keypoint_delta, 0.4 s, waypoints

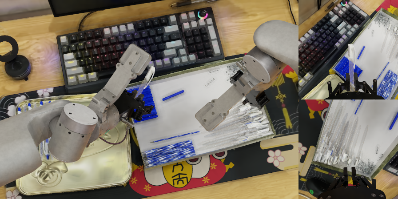R 205 977 350, 0 100 5, -67 -4 74, 8. L -27 956 343, 38 76 53, 82 -2 -57, 8. Camera 1075, 0 94 33, 100 0 0

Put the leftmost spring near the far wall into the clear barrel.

R448543557501501515506500508 L392529467528419555541419545
